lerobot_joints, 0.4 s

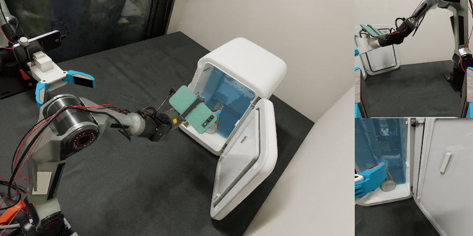R joints -7 100 -57 -10 -31 147, 578 -241 231, 94 21 -26, 22 -98 0, 67. L joints 1 71 -23 3 -45 142, 141 -69 230, 30 -95 2, -95 -30 -11, 157. Camera 13 -653 786, 52 50 -69, 83 -50 27
{"right_j1.pos": -7.2, "right_j2.pos": 99.8, "right_j3.pos": -57.1, "right_j4.pos": -10.4, "right_j5.pos": -30.6, "right_j6.pos": 146.8, "right_grip.pos": 43, "left_j1.pos": 0.7, "left_j2.pos": 71.1, "left_j3.pos": -23.3, "left_j4.pos": 2.9, "left_j5.pos": -45.2, "left_j6.pos": 141.5, "left_grip.pos": 100}

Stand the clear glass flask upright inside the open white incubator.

{"done": true}
